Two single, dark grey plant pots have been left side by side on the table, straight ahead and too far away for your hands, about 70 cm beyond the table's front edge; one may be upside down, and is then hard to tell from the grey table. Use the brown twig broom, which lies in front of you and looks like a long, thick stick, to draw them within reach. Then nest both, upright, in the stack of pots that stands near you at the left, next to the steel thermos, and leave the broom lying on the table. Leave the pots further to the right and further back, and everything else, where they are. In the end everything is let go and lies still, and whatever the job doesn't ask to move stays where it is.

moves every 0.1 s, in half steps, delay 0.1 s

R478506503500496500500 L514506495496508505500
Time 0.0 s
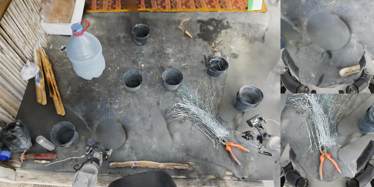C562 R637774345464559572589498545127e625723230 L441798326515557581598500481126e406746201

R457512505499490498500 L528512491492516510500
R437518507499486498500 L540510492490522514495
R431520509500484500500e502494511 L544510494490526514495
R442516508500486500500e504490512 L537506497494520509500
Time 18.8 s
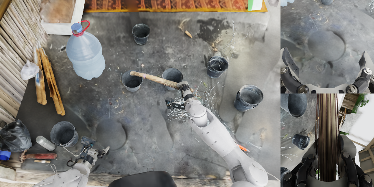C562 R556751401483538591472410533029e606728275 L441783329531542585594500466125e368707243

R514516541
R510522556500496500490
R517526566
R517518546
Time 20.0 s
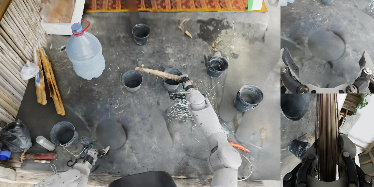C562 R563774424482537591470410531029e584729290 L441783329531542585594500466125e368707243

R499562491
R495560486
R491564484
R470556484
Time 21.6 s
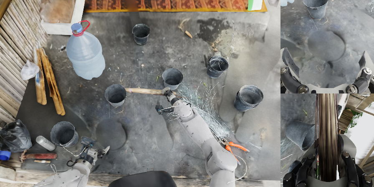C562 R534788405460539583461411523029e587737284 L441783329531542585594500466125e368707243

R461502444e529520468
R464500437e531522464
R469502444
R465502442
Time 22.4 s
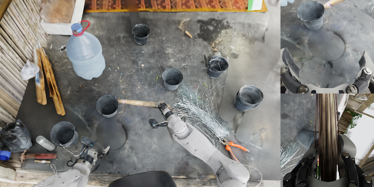C562 R525787386460538583462411523029e597741274 L441783329531542585594500466125e368707243

R470504446
R468502449
R474500448
R491490484
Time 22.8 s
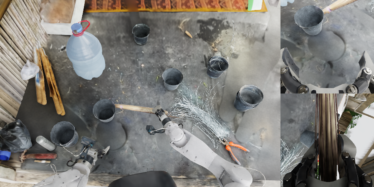C562 R519787375459539583462411523029e600741271 L441783329531542585594500466125e368707243

R514478527
R523476537
R545480523503506501490
R558490504500508500490
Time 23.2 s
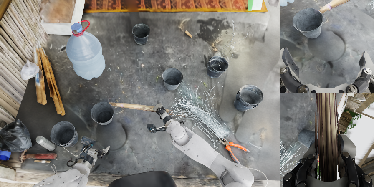C562 R524783380460538583462410523029e602740270 L441783329531542585594500466125e368707243

R572492502500510500490
R545492498
R544492497498506501490
R554492494498508501490
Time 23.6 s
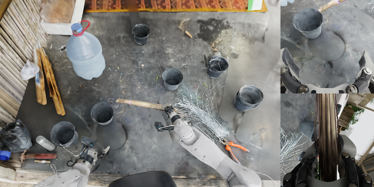C562 R538782380466539586464410526029e607737266 L441783329531542585594500466125e368707243

R571490497500510500490
R547494497500506500490
R544492497499506503490
R554490494499506503490
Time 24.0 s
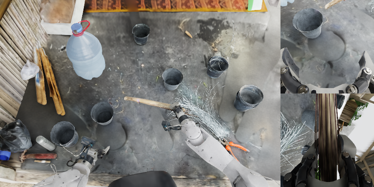C562 R548781380470539587466410528029e611734262 L441783329531542585594500466125e368707243

R572490499500510500490
R549494498500508500490e512498479
R544492497500506500490
R555492496498508501490
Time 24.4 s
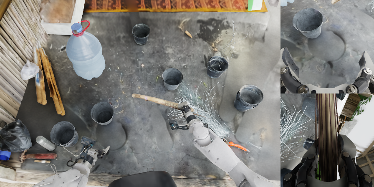C562 R560779380475538589467410529029e615732258 L441783329531542585594500466125e368707243

R572490499500510500490
R549492500500506500490
R549492500498508501490
R559488501498510501490
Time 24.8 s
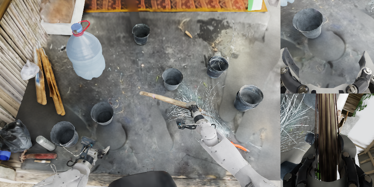C562 R572777380480539590469410532029e618729255 L441783329531542585594500466125e368707243

R572482502500510500490
R549486500500506500490
R547478504500508500490
R554470504501508502490
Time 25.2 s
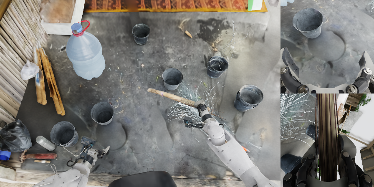C562 R585773380487539591471410534029e621726252 L441783329531542585594500466125e368707243

R566460508502510499490
R548472506500508500490
R554456509500510500490
R574436509498512501490
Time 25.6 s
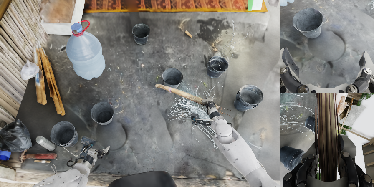C562 R595768381492540591473411536029e623722250 L441783329531542585594500466125e368707243

R591416515503514501490
R588416519503514501490
R568438514500512500490
R553450510502510499490
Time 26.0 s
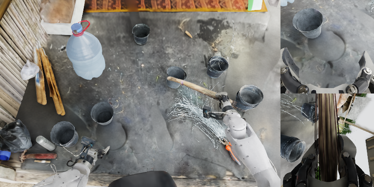C562 R613752384502539592477411538029e625718249 L441783329531542585594500466125e368707243

R525474505
R508490502
hold
hold
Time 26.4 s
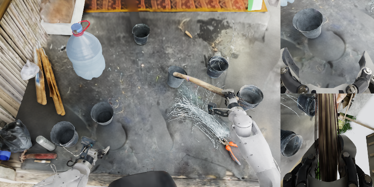C562 R615749385503539592477411538029e625717249 L441783329531542585594500466125e368707243

hold
hold
hold
hold
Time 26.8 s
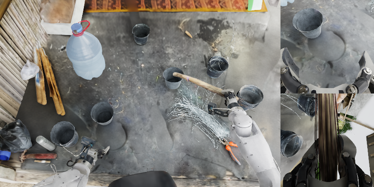C562 R615749385503539592477410538029e625717249 L441783329531542585594500466125e368707243

hold
hold
hold
hold
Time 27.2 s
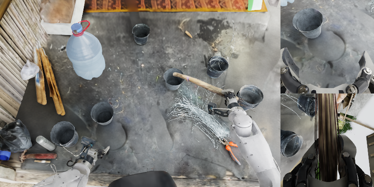C562 R615749385503539592477410538029e625717249 L441783329531542585594500466125e368707243

hold
hold
R514510524499500503490
R530520547501502504490
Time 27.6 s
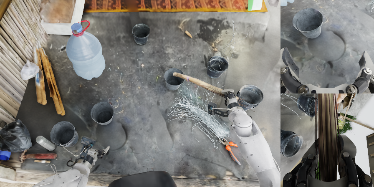C562 R616750387502539592478410538029e624718250 L441783329531542585594500466125e368707243

R524514535
R524516535
R527522550499502503490
R535528558
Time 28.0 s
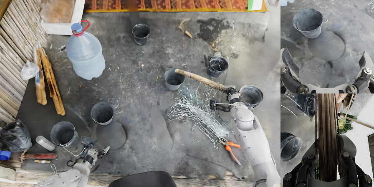C562 R622754395503539592480410539029e620721258 L441783329531542585594500466125e368707243

R523516537
R522524531501502502490
R524540542502502503490
R525550543
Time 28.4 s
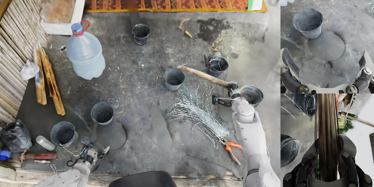C562 R627759404503538593482409538029e614724267 L441783329531542585594500466125e368707243

R518558526
R512566514
R506564505
R503568498
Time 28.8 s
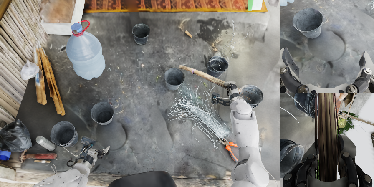C562 R630772408504537593483409538029e606728275 L441783329531542585594500466125e368707243

R503572491
R502558489
R504554481
R505556475
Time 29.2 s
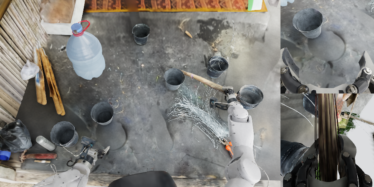C562 R631783405504537593482409537029e602731277 L441783329531542585594500466125e368707243

R486558480
R471544493
R454520510
R448506519
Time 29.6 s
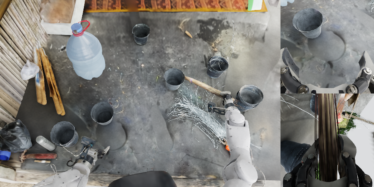C562 R627790404505538592483409538029e600734277 L441783329531542585594500466125e368707243

R439500520498490501490
R432498518498484501490
R425494511500474500490
R419494502500468500490
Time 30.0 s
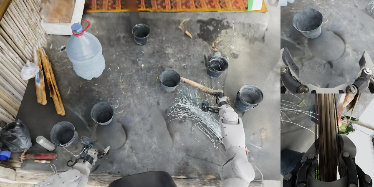C562 R613790407492539592478410537029e599734278 L441783329531542585594500466125e368707243

R444496500500476500490
R449494496502476499490
R437494493502470499490
R448498495500478500490
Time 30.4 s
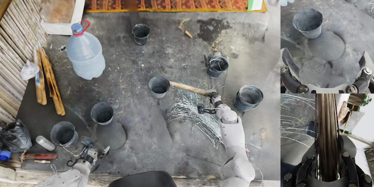C562 R603789406476539589472409532029e599733278 L441783329531542585594500466125e368707243

R449498489500478500490
R436498481500470500490
R447500486500476500490
R450498484500476500490
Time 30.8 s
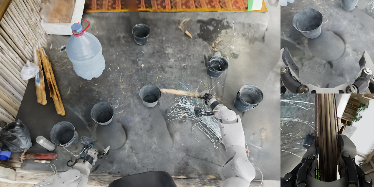C562 R591788402460538583466409526029e599733279 L441783329531542585594500466125e368707243

R439498474500470500490
R456500482500480500490
R470498467500490500490
R468496447500492500490
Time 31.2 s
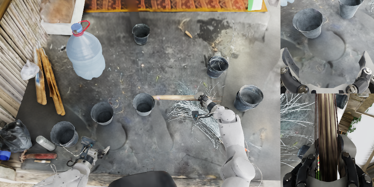C562 R585788398451538578463409521029e601733276 L441783329531542585594500466125e368707243

R468502449498492501490
R466502448499494503490
R471500437
R480502453
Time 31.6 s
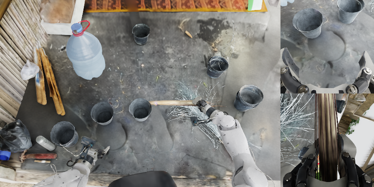C562 R581787387449538577463409520029e610732267 L441783329531542585594500466125e368707243

R478500464
R479494463
R491476504497498502490
R502456552493498505490
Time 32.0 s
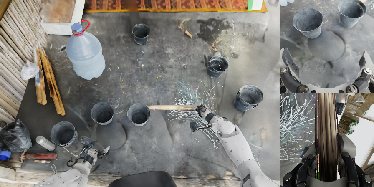C562 R578787382447540575463410522029e614730262 L441783329531542585594500466125e368707243

R501414562490500510490
R497394546485498513490
R490408528486496512490
R491430523490498510490
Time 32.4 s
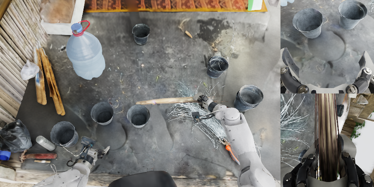C562 R578769391443543570469410531029e612726269 L441783329531542585594500466125e368707243

R495466511495498506490
R496486505
hold
R494502499
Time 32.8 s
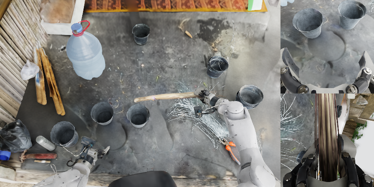C562 R578765393442543569471410532029e612724271 L441783329531542585594500466125e368707243

R494502499
R494502499
hold
hold
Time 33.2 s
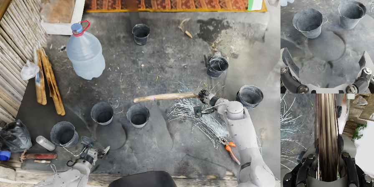C562 R577765393442543569471410533029e613724269 L441783329531542585594500466125e368707243

hold
R494504470492504503490
R486510441486508507490
R487506453491504504490
R484506453492502503490
R485504440487506506490
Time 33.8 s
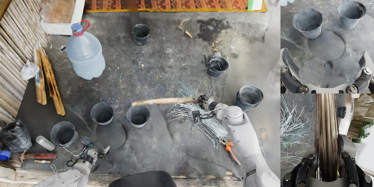C562 R575767383443547568477412541029e617723262 L441783329531542585594500466125e368707243

R485508428485506506490
R486506451491504504490
R486506451491504504490
R484506438487506506490
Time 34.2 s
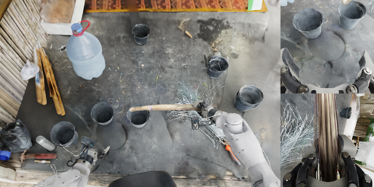C562 R572768372444551566483415551029e622721253 L441783329531542585594500466125e368707243

R482508428486506507490
R486506449491504504490
R486510451489504505490
R484514441486506507490
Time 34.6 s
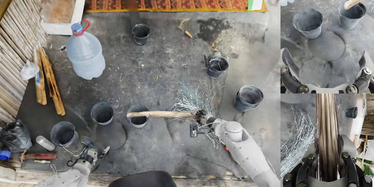C562 R570770360445554564490420559029e626717245 L441783329531542585594500466125e368707243

R480520429483506507490
R485516450488504504490
R484522455486504505490
R481532448481508508490
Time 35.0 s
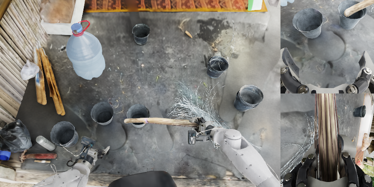C562 R566773349445558560497426568029e627713240 L441783329531542585594500466125e368707243

R477542438477506509490
R477550445475506510490
R480556453475506510490
R482554459478506508490
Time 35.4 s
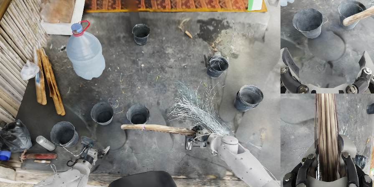C562 R562784337444564552507441580029e628713238 L441783329531542585594500466125e368707243

R478556461478504508490
R478558461475504510490
R479558463477506509490
R483558465477506506490
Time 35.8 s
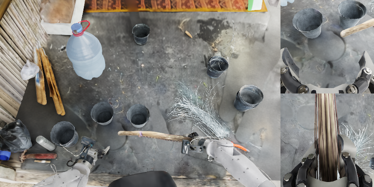C562 R558795330442569544514456589029e627716240 L441783329531542585594500466125e368707243

R480560460475506510490
R480558460475506510490
R485562464477506509490
R485566467475506510490e485542506
